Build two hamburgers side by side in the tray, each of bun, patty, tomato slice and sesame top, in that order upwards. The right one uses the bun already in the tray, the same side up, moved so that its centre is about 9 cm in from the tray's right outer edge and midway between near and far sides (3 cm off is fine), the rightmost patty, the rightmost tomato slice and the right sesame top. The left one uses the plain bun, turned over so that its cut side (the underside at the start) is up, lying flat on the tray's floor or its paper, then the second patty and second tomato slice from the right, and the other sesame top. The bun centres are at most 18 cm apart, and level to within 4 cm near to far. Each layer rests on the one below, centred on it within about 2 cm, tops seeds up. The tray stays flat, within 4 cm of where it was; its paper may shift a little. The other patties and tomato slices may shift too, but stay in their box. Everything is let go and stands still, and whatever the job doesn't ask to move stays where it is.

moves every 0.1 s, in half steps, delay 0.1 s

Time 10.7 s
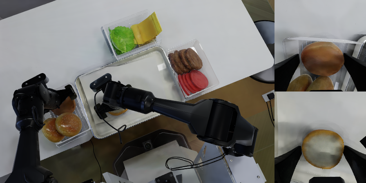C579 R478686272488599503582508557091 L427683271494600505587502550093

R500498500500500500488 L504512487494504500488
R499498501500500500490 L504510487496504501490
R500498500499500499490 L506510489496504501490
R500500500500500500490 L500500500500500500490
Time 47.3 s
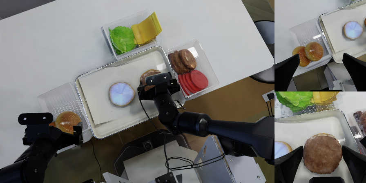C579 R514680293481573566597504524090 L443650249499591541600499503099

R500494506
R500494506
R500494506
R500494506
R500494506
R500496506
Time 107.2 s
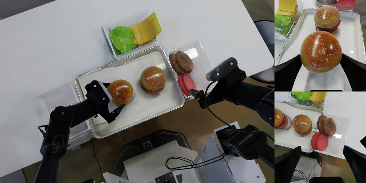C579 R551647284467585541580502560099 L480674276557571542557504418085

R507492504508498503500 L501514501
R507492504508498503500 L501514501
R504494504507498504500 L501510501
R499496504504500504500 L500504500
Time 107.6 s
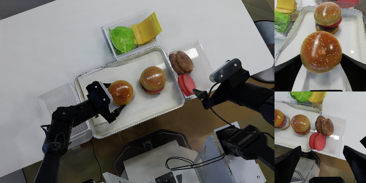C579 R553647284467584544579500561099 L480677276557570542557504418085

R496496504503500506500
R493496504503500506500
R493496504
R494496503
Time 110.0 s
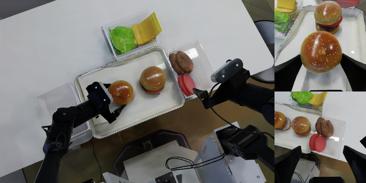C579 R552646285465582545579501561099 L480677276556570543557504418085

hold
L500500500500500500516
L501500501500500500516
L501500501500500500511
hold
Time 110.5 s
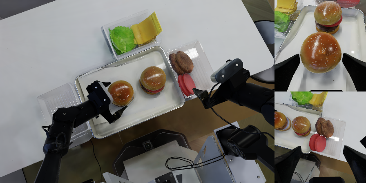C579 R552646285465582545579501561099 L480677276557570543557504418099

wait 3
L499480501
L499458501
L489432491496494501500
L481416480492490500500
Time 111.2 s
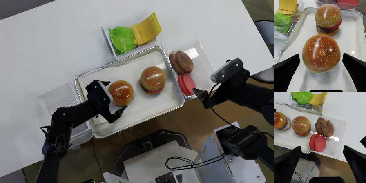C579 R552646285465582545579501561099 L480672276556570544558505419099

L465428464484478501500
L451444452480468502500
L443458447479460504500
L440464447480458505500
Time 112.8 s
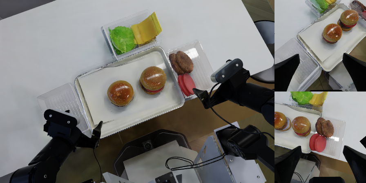C579 R552646285465582545579501561099 L459648254518581555595499470099

L479496487497486503500
L480496488497486503500
L485498493499490501500
L487498496499494501500
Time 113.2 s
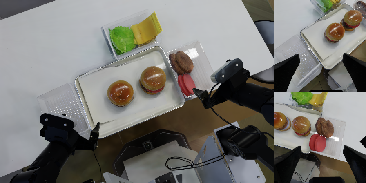C579 R552646285465582545579501561099 L457647252515582555597499476099

L490500498
L492500497
L493500498
L493500498
L493500498
L492500500
L492500500
L493500498
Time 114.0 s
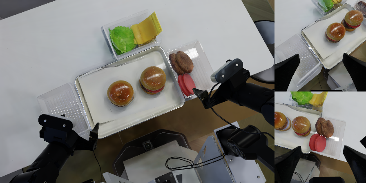C579 R552646285465582545579501561099 L457647252515582555597499476099

L494500500
L494500500
L494500500
L494500500
L494500500
L494500500
L497498500
L497498500
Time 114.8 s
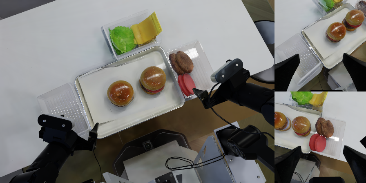C579 R552646285465582545579501561099 L456648252514582555597499477099

hold
hold
hold
hold
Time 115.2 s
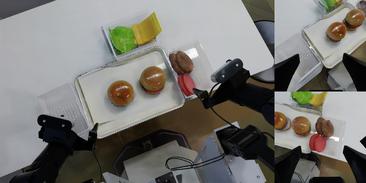C579 R552646285465582545579501561099 L456648252514583555597499477099

hold
hold
hold
hold
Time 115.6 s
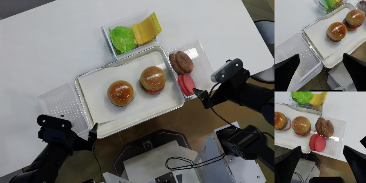C579 R552646285465582545579501561099 L456647252514582555597499477099

hold
hold
hold
hold
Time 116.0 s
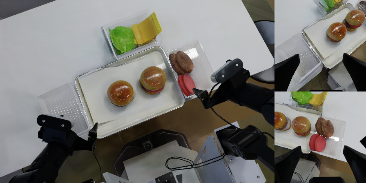C579 R552646285465582545579501561099 L456647252514582555597499477099

done
